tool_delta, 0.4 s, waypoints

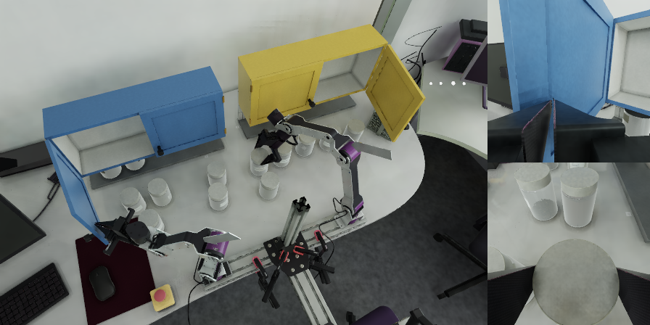R 78 1151 755, -60 77 -21, -33 -1 94, 77. L -485 1029 392, -95 1 32, 32 0 95, 0. Camera 1273, 1 85 53, 100 -1 0

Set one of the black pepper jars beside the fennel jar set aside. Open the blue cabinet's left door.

R489499518504500497460 L498456542500500500500
